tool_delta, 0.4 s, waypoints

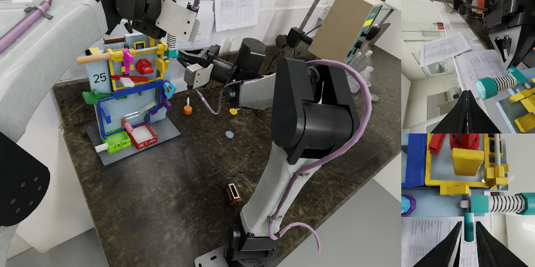R 17 328 562, -93 1 38, 0 -100 1, 19. L -22 213 538, 45 35 82, -16 94 -31, 0. Camera 597, 15 74 66, 98 -20 0

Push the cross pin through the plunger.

R500502491499500500523
